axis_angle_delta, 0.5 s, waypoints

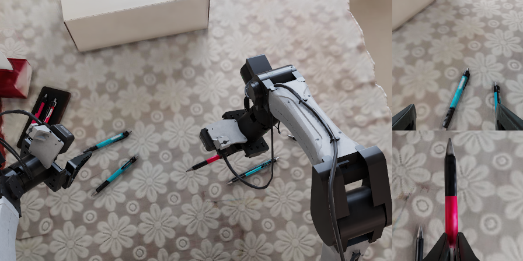R 328 -74 87, -24 54 -81, 94 33 -6, 8. L 372 232 141, 56 -61 -56, -75 -66 -4, 67. Camera 99 18 951, 32 -4 -95, -14 -99 0

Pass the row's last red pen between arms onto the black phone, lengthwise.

right position: 1.3 8.5 2.9; rotation: 0.89 -0.07 -0.46 9.6; gripper: 0.0
left position: -4.3 -7.8 3.0; rotation: 0.12 0.18 -0.98 16.7; gripper: 6.8
